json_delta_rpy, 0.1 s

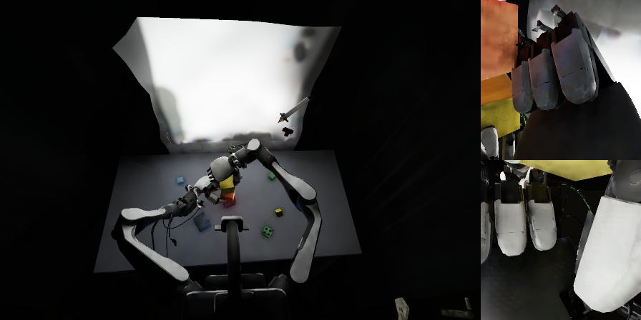R 433 22 187, -55 -8 -83, 13 -99 1, 50, tips 39 111 70, 42 34 77, 26 76 4, 40 74 -8, 53 73 -26. L 434 36 87, -22 -97 -7, 97 -22 -1, 51, tips 35 -111 73, 35 -34 76, 20 -73 12, 33 -72 -2, 47 -71 -15. Camera -119 -6 1283, 53 -3 -85, -6 -100 0

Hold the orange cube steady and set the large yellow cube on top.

{"right": {"position": {"x": -0.4, "y": -0.4, "z": -3.6}, "grip": 0.00}, "left": {"grip": 0.48}}
